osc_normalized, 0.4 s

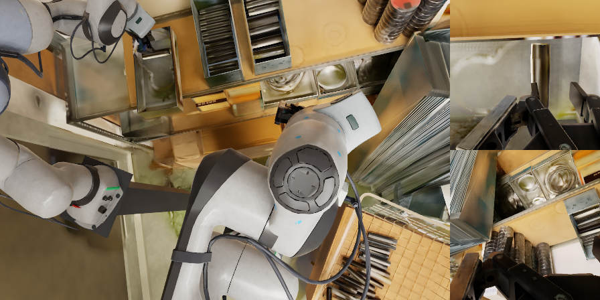R 352 -332 873, 47 1 -88, -3 100 -1, 87. L 512 267 547, -2 1 -100, 90 44 -1, 41. Camera 162 -320 1505, 9 22 -97, 35 -92 -17

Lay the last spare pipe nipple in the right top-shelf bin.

[0.000, 0.000, 0.000, 0.000, 0.000, 0.000, -1.00, -0.001, 0.000, 0.001, -0.009, -0.003, -0.002, 0.07]
